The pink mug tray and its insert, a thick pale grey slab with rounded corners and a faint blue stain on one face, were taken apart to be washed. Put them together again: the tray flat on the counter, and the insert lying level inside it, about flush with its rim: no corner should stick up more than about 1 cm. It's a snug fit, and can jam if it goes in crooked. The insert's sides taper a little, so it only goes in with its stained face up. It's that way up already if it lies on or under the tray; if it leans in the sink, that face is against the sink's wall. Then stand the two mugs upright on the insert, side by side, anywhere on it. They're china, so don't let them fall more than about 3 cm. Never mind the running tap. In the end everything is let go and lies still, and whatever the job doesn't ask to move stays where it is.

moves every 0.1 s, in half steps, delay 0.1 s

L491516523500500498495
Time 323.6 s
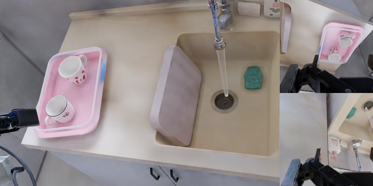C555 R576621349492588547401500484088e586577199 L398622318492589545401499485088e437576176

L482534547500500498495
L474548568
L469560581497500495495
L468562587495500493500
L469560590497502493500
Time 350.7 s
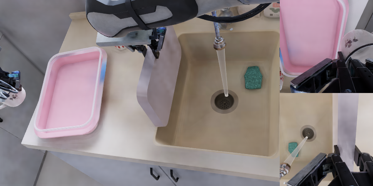C555 R459664383502600494403503523029e545575308 L351664376496597525400497496008e414558266

R489440483513482548490
R479472485511482547490
R466492489509482547490
R456498493508482549490
R451500498508484549490
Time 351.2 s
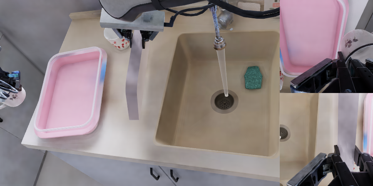C555 R452652382470595497405471511029e555566301 L351664376496597525400497496008e414558266

R447500501508486549490
R436508505508490551490
R425518507508492551490
R416532511506498550490
R412540512504502550490
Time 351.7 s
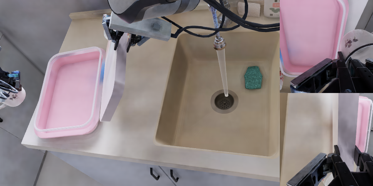C555 R438652383439579496420439502029e558568306 L351664376496597525400496496008e414558266

R428534512502504539490
R430536514503506537490
R427534516502506539490
R429524518502506539490
R425530519502506539490
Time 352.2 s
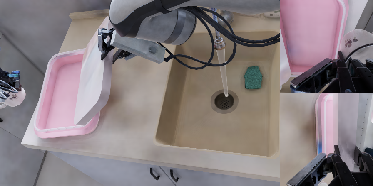C555 R424662383423564498436423502028e557580318 L351664376495597525400496496008e414558266

R423534525502506539490
R421538527502506541490
R442522525501506533490
R443524527501508533490
R441524529502508531490
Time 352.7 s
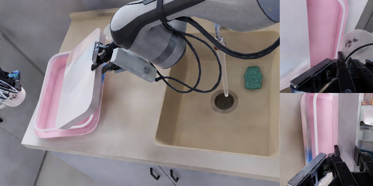C555 R412673384413549498451413503028e556599330 L351664376495597525400496496008e414558266

R437524526503508533490
R448516524503506527490
R452514525503508525490
R456508526504508521490
R458500524506508520490
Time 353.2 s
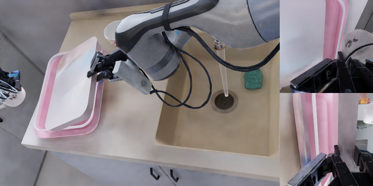C555 R403682386407536499464407504028e554618335 L351664376495597525400496496008e414558266

R463494521507506518490
R469490520505506515490
R476486519505506513490
R480484518506504511490
R480480516508504512490
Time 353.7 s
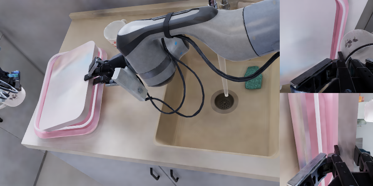C555 R398687387405530500470405505028e551628336 L351664376495597525400496496008e414558266

R481480514506504511490
R481478512506504511490
R485476511506502509490
R490472510507502507490
R494468511507502506490
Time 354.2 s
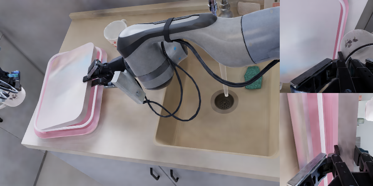C555 R396689388404527501473404505028e549633335 L351664376495597525400496496008e414558266

R496464509507502506490
R496462507507502506490
R496464507505502505490
R499470506503502505490
R505484507
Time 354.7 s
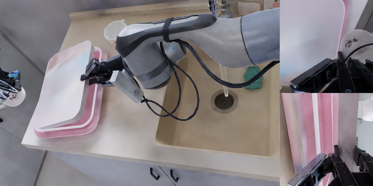C555 R395686388403525501475403503028e549634335 L351664376495597525400496496008e414558266

R507494504
R506502499
R503504495
R502502492
R500500492
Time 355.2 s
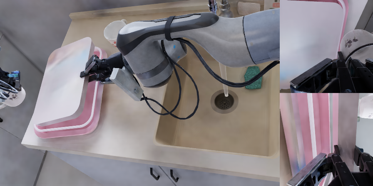C555 R395685390403524503476403503028e550634336 L351664376495597525400496496008e414558266

R501498494
R503498496
hold
hold
hold
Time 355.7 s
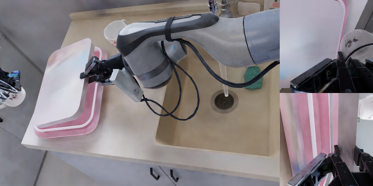C555 R395685389403524502476403503028e550634336 L351664376495597525400496496008e414558266

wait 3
R498508500
R496520499502498500490
R494530499
R494540499
R492546498
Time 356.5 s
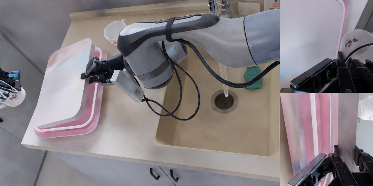C555 R396686389403524502476403502028e550635336 L351664376495597525400496496008e414558266

R489546502
R489534506
R488530508e475512491
R486526509e471508490
R484524509
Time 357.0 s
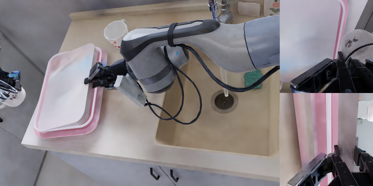C555 R396692388403525502475403501028e550638335 L351664376495597525400496496008e414558267

R484524509
R484524509
R484526507497500505490
R486522507497500505490
R489518506497502505490e475504491
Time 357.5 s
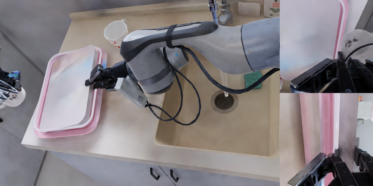C555 R395695388403525502475403500028e548639335 L351664376495597525400496496008e414558267

R489512506497502505490e477500491
R487508505
R487504505
R489502506
R491502504
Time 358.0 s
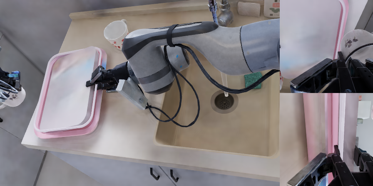C555 R394696388403523502477403501028e547640334 L351664376495597525400496496008e414558267

R493502505
R497500504
hold
hold
hold
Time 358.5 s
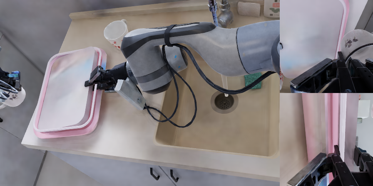C555 R393697389403522502478403501028e545640333 L351664376495597525400496496008e414558267

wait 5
R503500496
R503500496
R501500496
R501500496
hold
hold
hold
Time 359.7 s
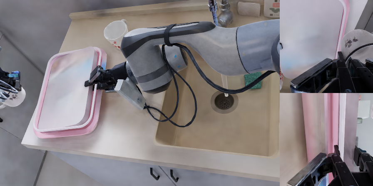C555 R393696388403523502477403501028e545639333 L351664376495597525400496496008e414558267

hold
hold
R504500501498500500514
R504500501498500500512
R502500500498500500512
R500500500498500500507
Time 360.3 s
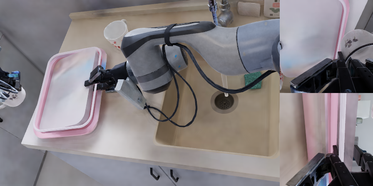C555 R393695389403522502478402501041e545639334 L351664376495597525400496496008e414558267

R502508498
R500508498
R500506500
R500506500
R500506500
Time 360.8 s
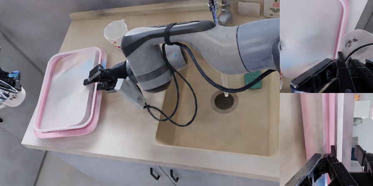C555 R394696389403523502478403502041e545639334 L351664376495597525400496496008e414558267

R500506500
R500506500
R500506500500500490500
R500508500500500482500
R502506498501500474500
R502506498503500468500
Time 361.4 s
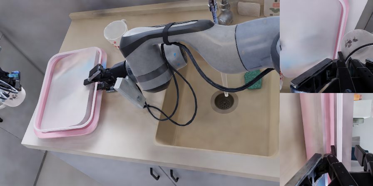C555 R394696389403526501474403503041e544636333 L351664376495597525400496496008e414558267

R504504499503500468500
R506502499502500470500
R506498499503500474500
R507496497503500476500
R505494495502498480500
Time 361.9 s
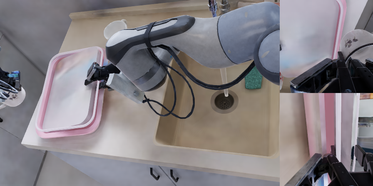C555 R396697390410544502456410504041e538623330 L351664376495597525400496496008e414558267

R504492493501498484500
R500488488501496484500
R499486485500494482500
R500474482499494475500
R502464480501494467500
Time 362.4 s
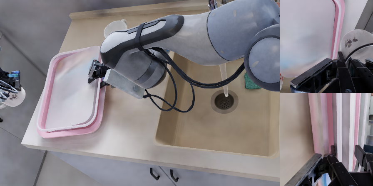C555 R399697391416554502446416507041e535614326 L351664376495597525400496496008e414558267

R504440478502494460500
R506420473503492456500
R498432471503492468500
R492454468504492480500
R488486467504490491500
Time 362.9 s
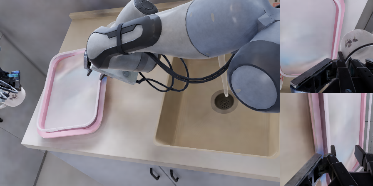C555 R403685392429570502430429508041e530602319 L351664376495597525400496496008e414558267

R486510469504490493500
R482514470503490495500
R475508470503490496500
R473500474502492498500
R477496483502494500500
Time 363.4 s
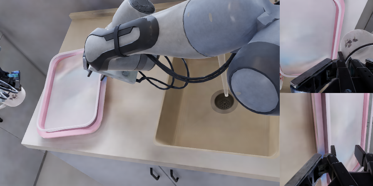C555 R403687389431573501428431506041e529600317 L351664376495597525400496496008e414558267

R483496492
R491496502
R494496507
R496498507
R497502505
